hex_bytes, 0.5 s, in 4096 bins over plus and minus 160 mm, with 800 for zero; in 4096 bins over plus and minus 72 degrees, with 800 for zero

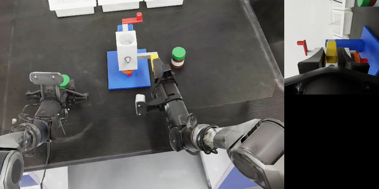R 40 693 525, -31 1 95, 0 100 -1, 19. L -232 765 513, 3 46 89, -100 0 3, 39. Camera 819, 0 85 53, 100 0 0

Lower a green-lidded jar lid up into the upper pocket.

800800800800800800CF75187A067A81280780DFFF
